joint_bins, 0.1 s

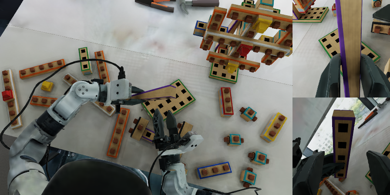R joints -31 -39 87 -16 64 -68 -33, 279 -36 125, 93 36 12, 31 -56 -77, 56. L joints -39 47 -25 -4 -25 18 -50, 322 35 103, 30 -87 -40, -95 -23 -22, 21. Camera 90 -33 687, 37 9 -92, 24 -97 0

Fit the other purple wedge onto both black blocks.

128 130 128 129 128 128 128 171 127 128 128 128 128 128 128 0
